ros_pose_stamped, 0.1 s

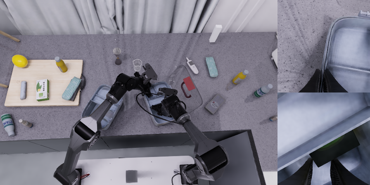R 286 -178 40, 11 -2 -99, -23 -97 0, 22. L 417 -108 89, 27 -53 -80, -89 -45 0, 5. Camera -1 0 1013, 38 -5 -92, -4 -100 4
right_pose: {position: {x: 0.2857, y: -0.1781, z: 0.0395}, orientation: {x: 0.992, y: -0.115, z: 0.055, w: 0.005}}
right_gripper: {position: 0.0225}
left_pose: {position: {x: 0.4174, y: -0.1077, z: 0.0888}, orientation: {x: 0.809, y: -0.496, z: 0.269, w: 0.165}}
left_gripper: {position: 0.0046}

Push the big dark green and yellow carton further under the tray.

right_pose: {position: {x: 0.2877, y: -0.1798, z: 0.0405}, orientation: {x: 0.992, y: -0.114, z: 0.061, w: 0.006}}
right_gripper: {position: 0.0222}
left_pose: {position: {x: 0.4163, y: -0.1078, z: 0.0859}, orientation: {x: 0.809, y: -0.502, z: 0.260, w: 0.164}}
left_gripper: {position: 0.0000}
